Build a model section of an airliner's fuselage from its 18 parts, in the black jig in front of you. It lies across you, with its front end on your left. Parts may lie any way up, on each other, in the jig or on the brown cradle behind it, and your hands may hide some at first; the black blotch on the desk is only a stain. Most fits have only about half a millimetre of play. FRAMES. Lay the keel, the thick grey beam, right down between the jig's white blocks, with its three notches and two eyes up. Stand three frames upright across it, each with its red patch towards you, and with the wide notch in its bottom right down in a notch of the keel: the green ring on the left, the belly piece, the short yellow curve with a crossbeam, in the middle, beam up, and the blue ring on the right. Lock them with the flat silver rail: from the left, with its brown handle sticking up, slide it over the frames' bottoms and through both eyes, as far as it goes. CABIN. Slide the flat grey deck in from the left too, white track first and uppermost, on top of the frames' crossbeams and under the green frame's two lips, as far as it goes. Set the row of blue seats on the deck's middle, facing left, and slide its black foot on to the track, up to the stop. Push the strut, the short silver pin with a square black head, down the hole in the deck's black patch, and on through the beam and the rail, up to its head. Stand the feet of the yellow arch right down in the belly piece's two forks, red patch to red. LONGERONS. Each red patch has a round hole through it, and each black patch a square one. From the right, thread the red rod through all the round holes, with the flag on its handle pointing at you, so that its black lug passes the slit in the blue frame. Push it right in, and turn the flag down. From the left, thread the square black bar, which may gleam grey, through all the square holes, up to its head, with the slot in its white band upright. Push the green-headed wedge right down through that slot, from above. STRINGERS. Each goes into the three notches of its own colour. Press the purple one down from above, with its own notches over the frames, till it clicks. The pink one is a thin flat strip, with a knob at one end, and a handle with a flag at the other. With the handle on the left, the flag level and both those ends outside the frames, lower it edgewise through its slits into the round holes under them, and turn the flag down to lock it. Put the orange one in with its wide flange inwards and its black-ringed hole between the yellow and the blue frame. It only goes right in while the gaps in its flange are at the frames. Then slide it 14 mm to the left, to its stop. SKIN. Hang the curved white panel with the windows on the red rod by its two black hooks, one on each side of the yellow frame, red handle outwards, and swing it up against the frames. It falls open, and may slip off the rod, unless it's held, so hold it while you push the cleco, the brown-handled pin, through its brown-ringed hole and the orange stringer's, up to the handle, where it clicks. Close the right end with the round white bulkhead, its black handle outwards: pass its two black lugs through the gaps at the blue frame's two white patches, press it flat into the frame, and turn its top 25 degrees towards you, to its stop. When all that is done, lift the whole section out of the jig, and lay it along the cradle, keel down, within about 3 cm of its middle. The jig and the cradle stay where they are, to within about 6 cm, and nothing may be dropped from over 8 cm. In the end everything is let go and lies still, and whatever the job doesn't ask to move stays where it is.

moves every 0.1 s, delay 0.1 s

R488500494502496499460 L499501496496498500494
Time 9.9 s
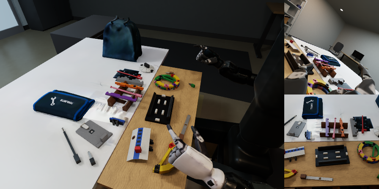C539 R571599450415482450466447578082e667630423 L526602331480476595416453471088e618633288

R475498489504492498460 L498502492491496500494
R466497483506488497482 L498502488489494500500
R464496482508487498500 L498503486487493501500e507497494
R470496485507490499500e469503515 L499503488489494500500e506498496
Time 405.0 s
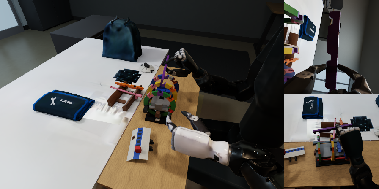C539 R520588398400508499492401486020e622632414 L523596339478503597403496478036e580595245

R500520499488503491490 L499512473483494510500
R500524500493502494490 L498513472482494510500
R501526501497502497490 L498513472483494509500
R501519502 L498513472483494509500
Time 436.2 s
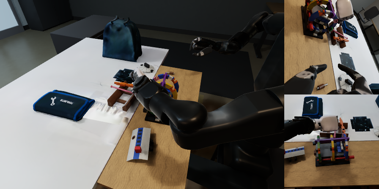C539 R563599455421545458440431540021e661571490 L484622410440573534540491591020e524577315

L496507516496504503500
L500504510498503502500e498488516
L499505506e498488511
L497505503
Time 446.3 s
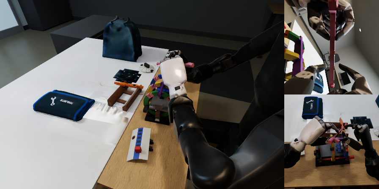C539 R524589405424490436486406531024e613615455 L529584397509530595485406531008e532586287

R494500495
R495499496
R497499498
hold
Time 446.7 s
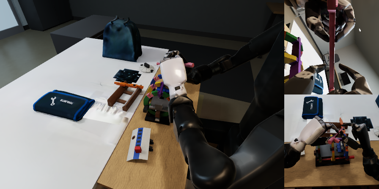C539 R522588404424490436486406532024e611616453 L529584397509530595485406531008e532586287

hold
hold
R499501500499500500474
R500501500499500500474
R500500500500500500494
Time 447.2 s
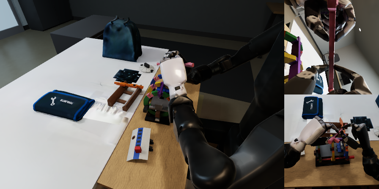C539 R522588404424490436486406532009e611616453 L529584397509530595485406531008e532586287

hold
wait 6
L500500500500500500527
L500500500500500499527
L500500500500500500517
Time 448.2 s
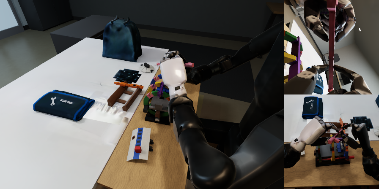C539 R522588404424490436486406532008e611616453 L529584397509530595485406531023e532586287

hold
hold
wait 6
L498496487
L497491474
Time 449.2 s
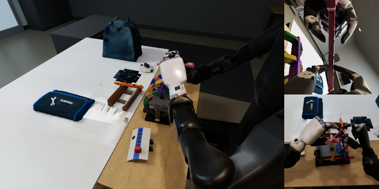C539 R522588404424490436486406532008e611616453 L530584397510530595485406531025e533585284

L495494463499496499500
L493499459499492497500
L495503463499492496500e520500464
L496509463499490495500e525505465
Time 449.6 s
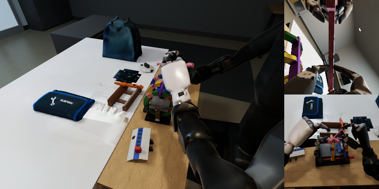C539 R522588404424490436486406532008e611616453 L529581385506530595482406530025e536582275

L495513462499488494500
L497516462498488493500
L497516462498487493500
L497515461499486493500e533506468
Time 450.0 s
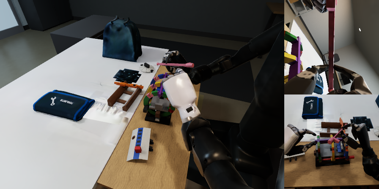C539 R522588404424490436486406532008e611616453 L527586370492531595470409527025e546584262

L498515462499487493500e535508470
R500502501501498497496 L498517461498487492500
R501503503502497494496 L498518461498487492500
R502502504503496494496 L498515462498487493500e535502475
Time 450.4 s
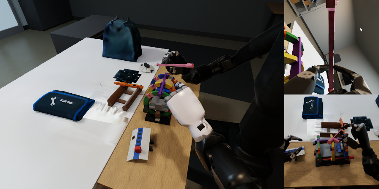C539 R522589403425493434481407531008e611615455 L525590356478532592458412521025e557585252

R502501507503495493496 L498515462498487493500e538504476
R501502508504494490496 L498517461498486492500
R502500507505494491496e501479526 L499518462498487492500
R502500508505494491496e500476527 L500516463499487492500
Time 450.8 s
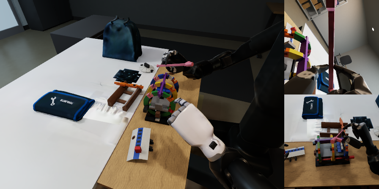C539 R522590406430505429468409526008e613611461 L524595343466535587447416513025e569585245

R501501508506494489496 L499515462498487493500e535499483
R501500509506494490496 L499515464498488493500e537501485
R501499509505494490496 L499517462499487492500
R501500509505494489496 L500518461499487492500
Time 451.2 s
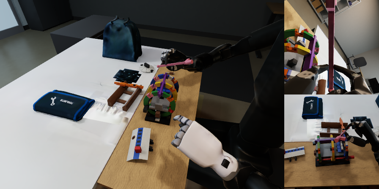C539 R523592409438520424451414517008e613603469 L522599329455539580439421504025e579583239

R502499508505494490496 L500516463498487493500
R501499509505493490496 L499514464497487493500e533498491
R501500509506492488496 L499514464498487493500e537501492
R500498508505494491496 L501514467500488493500
